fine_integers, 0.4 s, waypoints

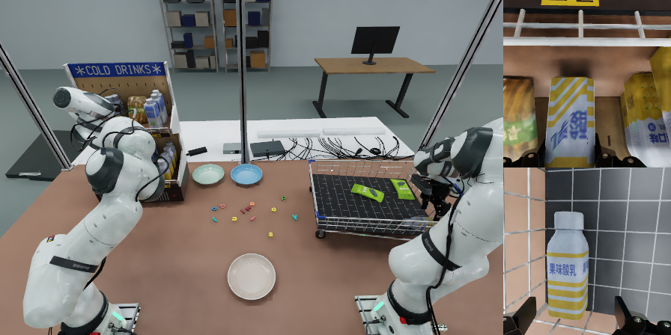R 329 -799 171, -22 2 -98, 97 -9 -22, 87. L 762 634 500, 85 4 -53, -3 100 3, 46. Camera -361 8 996, 79 -3 -61, -4 -100 0
32910,-79872,17133,-21999,-19994,2246,8652,76164,63408,50017,-152,21293,479,4631

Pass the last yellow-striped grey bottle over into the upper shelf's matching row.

31986,-79746,13048,-22162,-19944,2205,8629,76934,63650,50210,-106,21555,346,664
